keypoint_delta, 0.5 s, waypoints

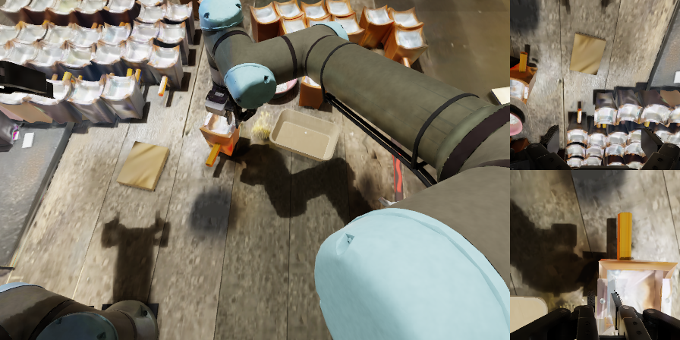R -52 610 433, 0 100 0, -94 0 33, 20. L -364 335 293, -1 87 49, -100 0 -2, 88. Camera 755, 1 91 42, 100 -1 0

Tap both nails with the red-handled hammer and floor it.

R500478500524500491476500509 L500500500
